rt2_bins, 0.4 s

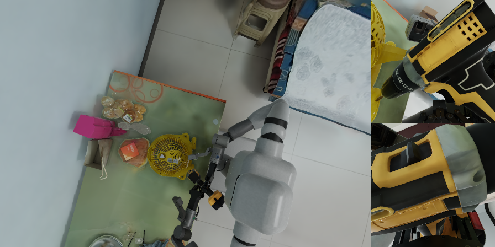R 153 110 223, 4 100 4, -31 5 -95, 46. L 182 94 168, -9 -96 -26, -66 -14 74, 0. Camera 315 -116 1396, 2 -6 -100, -96 -27 0

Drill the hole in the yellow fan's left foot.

0 129 128 129 129 127 128 253 128 128 127 128 128 128 255
